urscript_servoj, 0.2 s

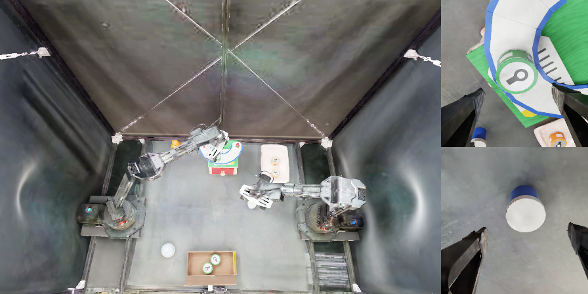R joints -12 2 32 0 56 105, 66 -150 70, 0 1 -100, -47 -88 -1, 73. L joints 32 34 -35 2 91 -121, 273 23 168, 1 -1 -100, 88 -47 2, 64. Camera -212 17 1258, 43 -1 -90, 1 -100 1
servoj([-0.2161, 0.0375, 0.5560, -0.0006, 0.9695, 1.8291]) # right
rq_move(2) # right
servoj([0.5620, 0.6005, -0.6111, 0.0307, 1.5822, -2.1104]) # left
rq_move(33) # left

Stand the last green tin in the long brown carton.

rq_move(0) # right
servoj([0.5657, 0.6117, -0.5455, 0.0312, 1.5210, -2.1098]) # left
